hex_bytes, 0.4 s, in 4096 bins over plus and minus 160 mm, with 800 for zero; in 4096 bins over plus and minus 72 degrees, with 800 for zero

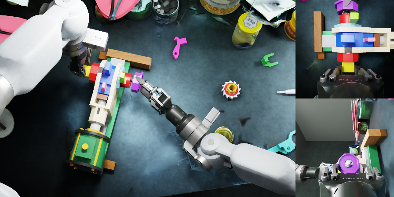R -26 1162 425, -73 -1 69, -1 100 0, 55. L -181 1152 457, 2 100 -2, -23 -2 -97, 33. Camera 1278, 0 95 31, 100 0 0

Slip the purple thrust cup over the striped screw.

7ED7DD8377F880E7F7DED800800800800800800FFF
